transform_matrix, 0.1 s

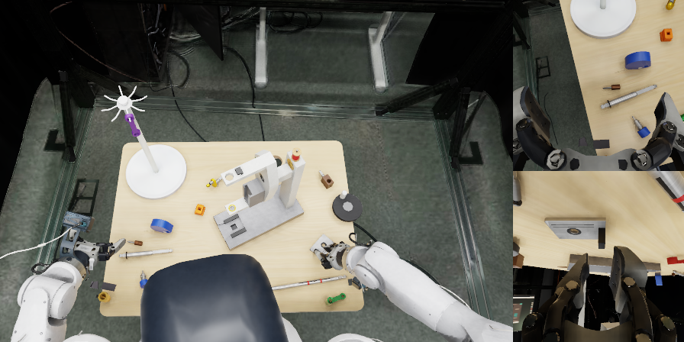R 334 -281 51, 36 36 -86, -72 69 -1, 24. L 356 351 187, 79 -19 -59, -24 -97 0, 126. Camera 17 -44 1255, 44 -3 -90, -1 -100 2
right matrix: -0.590 -0.724 0.357 0.334 -0.627 0.690 0.361 -0.281 -0.508 -0.011 -0.861 0.051; gripper: 0.024
left matrix: 0.570 -0.239 0.786 0.356 -0.139 -0.971 -0.194 0.351 0.810 0.001 -0.587 0.187; gripper: 0.126

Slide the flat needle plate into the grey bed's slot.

right matrix: -0.594 -0.724 0.350 0.335 -0.629 0.689 0.359 -0.278 -0.501 -0.007 -0.865 0.040; gripper: 0.023
